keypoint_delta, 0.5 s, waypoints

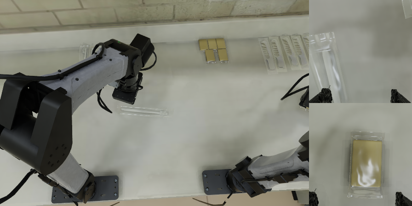R 515 640 269, 25 87 43, 88 -2 -47, 62. L -102 634 298, -13 99 9, 29 -5 96, 47. Camera 702, -2 92 39, 100 2 0

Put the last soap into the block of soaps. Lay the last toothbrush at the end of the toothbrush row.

R510499492492497506501501503 L503490481497504491505497479
